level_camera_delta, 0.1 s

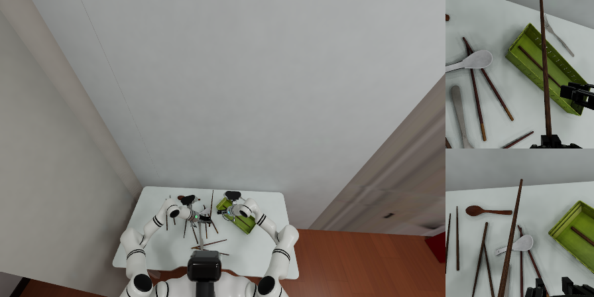R -14 1118 512, -41 86 31, 91 38 16, 28. L -86 1103 448, 50 85 15, 87 -50 -6, 6. Camera 1306, 0 72 70, 100 0 0

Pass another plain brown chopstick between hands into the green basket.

R481485498500510506501 L501499499500500499494
